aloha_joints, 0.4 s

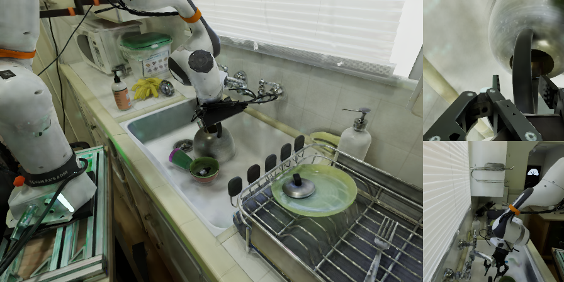R joints 29 23 -11 -131 94 156 -157, 529 198 206, 28 48 -83, -96 10 -27, 50. Camera 251 -583 682, 25 78 -58, 94 -34 -5
[0.509, 0.396, -0.186, -2.294, 1.638, 2.725, -2.744, 0.57]

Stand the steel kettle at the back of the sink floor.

[0.524, 0.200, -0.186, -2.460, 1.554, 2.760, -2.670, 0.57]
